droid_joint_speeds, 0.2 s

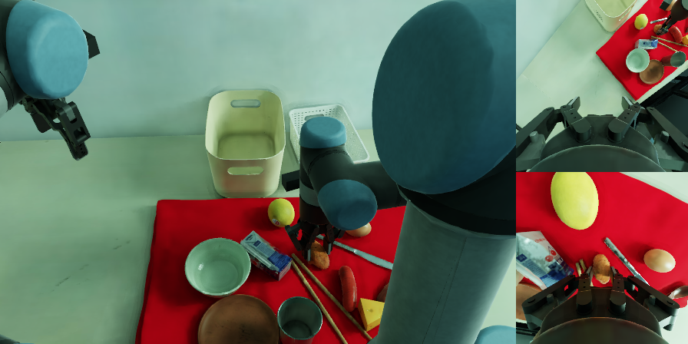R joints -172 -80 138 -140 -92 -9, 327 -121 32, -14 -5 -99, 29 -96 0, 35. L joints -204 -117 116 -90 -89 18, 332 297 348, 3 1 -100, -67 -74 -3, 85. Camera -163 23 788, 69 -3 -73, -4 -100 0

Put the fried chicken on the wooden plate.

[0.00, -0.27, -0.08, 0.36, 0.01, 0.01, 1.00, 0.00, 0.00, 0.00, 0.00, 0.00, 0.00, 0.00]
